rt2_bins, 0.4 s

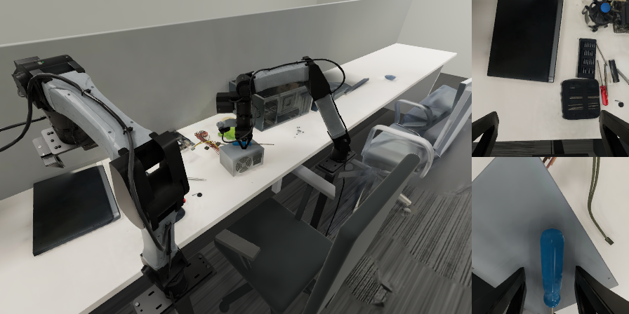R 262 -86 97, -1 -2 -100, 72 -69 0, 49. L 276 440 297, 46 -1 -89, 0 -100 1, 98. Camera -318 469 647, 59 -52 -61, -66 -75 0

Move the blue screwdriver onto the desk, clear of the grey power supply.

0 127 128 128 128 129 127 255 128 128 128 128 128 128 0
